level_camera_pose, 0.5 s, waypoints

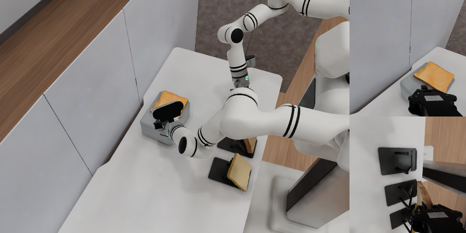R 281 866 624, 30 85 -43, 84 -45 -31, 12. L -54 862 608, -32 62 72, 91 0 40, 2. Camera 1021, 0 81 58, 100 0 0
R570716406530585457584455469012 L487715402468562572591500540002

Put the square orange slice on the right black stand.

R571719405531585457583454468010 L487715402468562572592500540002
